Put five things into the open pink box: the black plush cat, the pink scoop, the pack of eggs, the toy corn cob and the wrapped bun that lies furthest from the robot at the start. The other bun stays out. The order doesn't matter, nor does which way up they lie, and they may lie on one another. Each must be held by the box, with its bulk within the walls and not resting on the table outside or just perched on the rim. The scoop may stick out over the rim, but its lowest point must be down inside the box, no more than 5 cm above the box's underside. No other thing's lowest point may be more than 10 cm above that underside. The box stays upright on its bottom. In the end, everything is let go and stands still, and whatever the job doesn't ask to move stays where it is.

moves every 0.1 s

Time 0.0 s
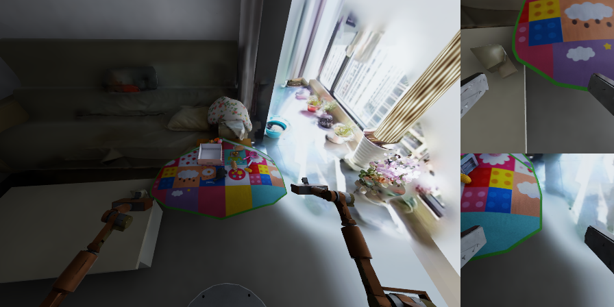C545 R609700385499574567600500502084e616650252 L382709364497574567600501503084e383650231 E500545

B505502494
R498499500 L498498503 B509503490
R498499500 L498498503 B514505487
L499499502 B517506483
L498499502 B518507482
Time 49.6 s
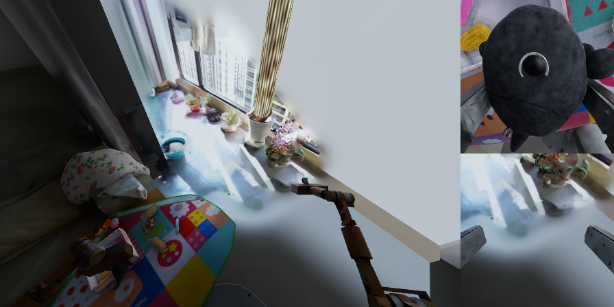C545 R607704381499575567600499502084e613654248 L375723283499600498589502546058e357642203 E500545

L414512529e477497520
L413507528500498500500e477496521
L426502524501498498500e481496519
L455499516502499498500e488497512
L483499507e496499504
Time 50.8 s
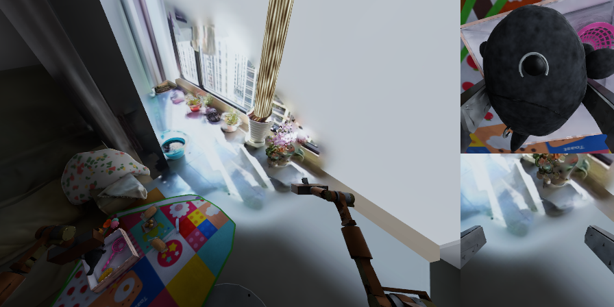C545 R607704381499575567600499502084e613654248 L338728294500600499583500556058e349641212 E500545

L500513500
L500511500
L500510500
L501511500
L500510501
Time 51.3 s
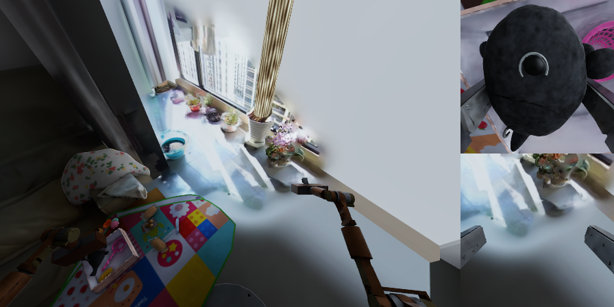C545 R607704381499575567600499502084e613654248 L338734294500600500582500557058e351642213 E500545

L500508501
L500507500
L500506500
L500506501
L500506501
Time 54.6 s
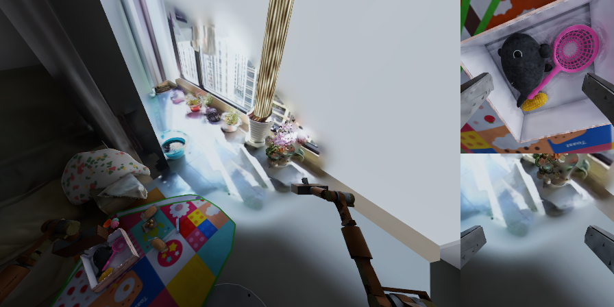C545 R607704381499575567600499502084e613654248 L342723300500600500590500543074e348641216 E500545

L524467537500518501500
L514482522500510501500
L503495507
hold
hold
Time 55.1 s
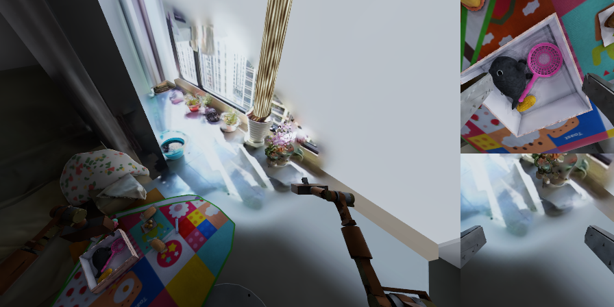C545 R607704381499574567600500502084e613654248 L348716308500600500595500531074e346642225 E500545

hold
L501502502500501499500e501501502
L505507509500504499500e505504509
L509513517500509500500e510507517
L514518526500513499500e515509525
L519521532500516499500e519510532
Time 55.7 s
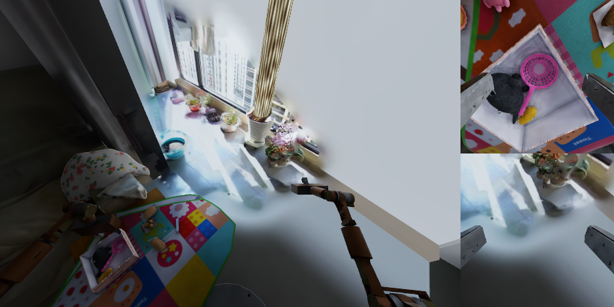C545 R606704381499574567600500502084e613654248 L351723316501600499599499515074e350644233 E500545

L523522538501519499500e523510537
L526522541501521499500e525508541
L529520543500523500500e527506544
L531517543500524500500e528503545
L532513542501523500500e527500542
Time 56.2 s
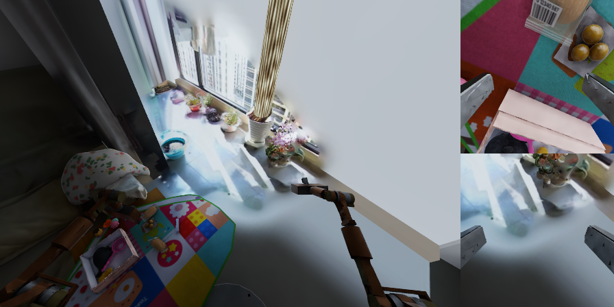C545 R607704381499574567600500502084e613654248 L364734336501600499597498476074e362648253 E500545

L530510539501521500500e526498539
L527507534501519500500e524496535
L523504529501517500500e519495529
L517502521500513501500e515495522
L509500512500507501500e509497513
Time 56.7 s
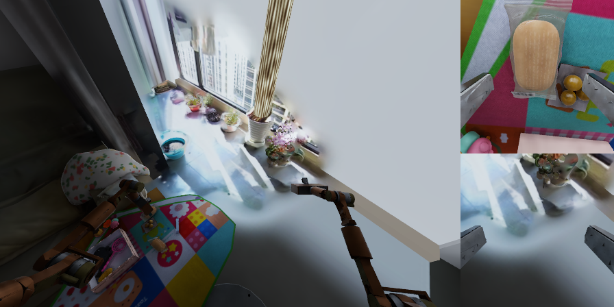C545 R607704381499574567600500502084e613654248 L376738353500600500582500443074e373646270 E500545

L504500505e503499505
hold
hold
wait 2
L500504502
L501508504500501500500
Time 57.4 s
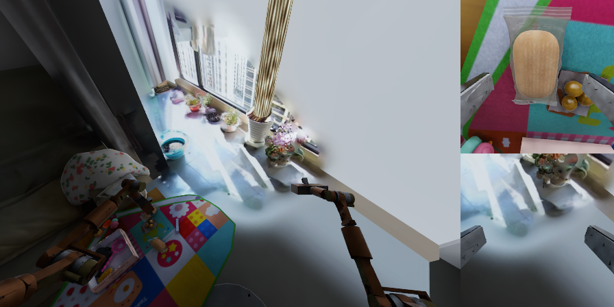C545 R607704381499574567600500502084e613654248 L377739354500600500582500442074e374646272 E500545

L501508504
L502506504500501499500
L501506502
L500506501
L500506500
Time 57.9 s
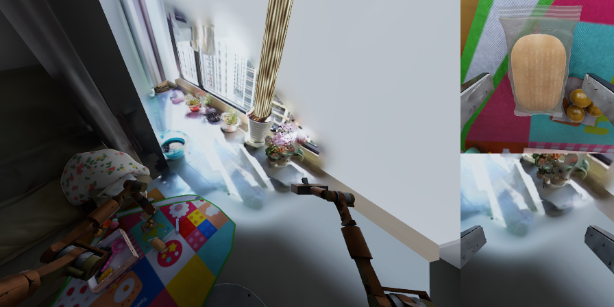C545 R607704381499574567600500502084e613654248 L377743355501600500581499441074e375645275 E500545

L500505500
L500504500
L500504500
L500503500
L500503500
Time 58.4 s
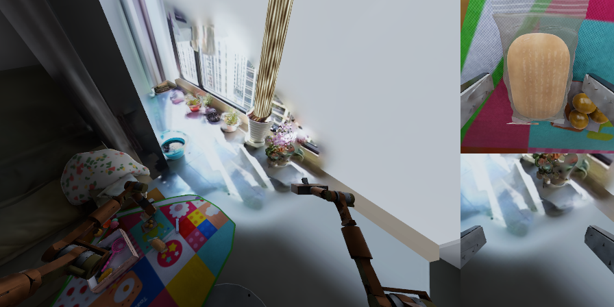C545 R607704381499574567600500502084e613654248 L377745355501600500581499441074e376645275 E500545

L500504501
L500505501
L501504500
L501504500
L500504500
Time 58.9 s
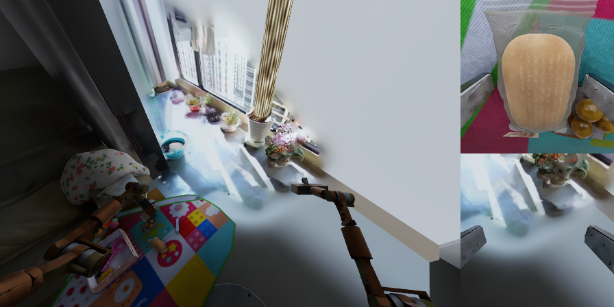C545 R607704381499574567600500502084e613654248 L377748355501600500581499441074e376644276 E500545

L500504500
L500504500
hold
hold
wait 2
L500500500500500500495
